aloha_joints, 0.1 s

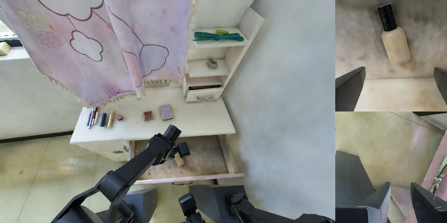R joints 112 92 26 -26 23 2, -4 -40 -53, 37 13 -92, 86 32 40, 21. L joints -38 94 49 -32 13 -49, 216 12 7, 3 -30 -95, 15 -94 30, 70. Camera 95 50 640, 53 -3 -85, -7 -100 0
[-0.667, 1.645, 0.854, -0.561, 0.221, -0.848, 0.81, 1.959, 1.600, 0.457, -0.451, 0.407, 0.037, 0.25]

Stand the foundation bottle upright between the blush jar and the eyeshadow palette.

[-0.659, 1.695, 0.775, -0.350, 0.264, -1.103, 0.82, 1.959, 1.600, 0.457, -0.451, 0.407, 0.037, 0.25]
